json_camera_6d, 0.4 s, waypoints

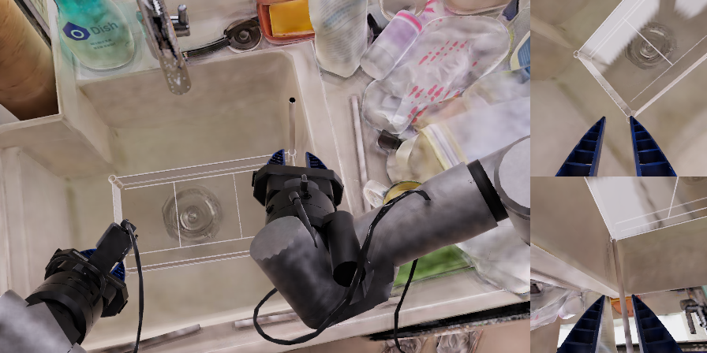R 46 -33 907, 1 -47 88, -99 -11 -5, 33. L -249 135 952, 7 -21 97, 83 55 6, 30. Camera 910, 0 -27 -96
{"right": {"position": [0.046, -0.033, 0.907], "rotation": [-0.119, 0.877, 0.466, -0.993, -0.108, -0.051], "gripper": 0.033}, "left": {"position": [-0.249, 0.135, 0.952], "rotation": [0.553, -0.805, -0.214, 0.831, 0.553, 0.064], "gripper": 0.030}}

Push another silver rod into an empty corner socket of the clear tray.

{"right": {"position": [0.058, 0.019, 0.887], "rotation": [-0.417, 0.896, 0.153, -0.908, -0.404, -0.110], "gripper": 0.034}, "left": {"position": [-0.267, 0.144, 0.869], "rotation": [0.258, -0.805, -0.535, 0.957, 0.288, 0.029], "gripper": 0.031}}
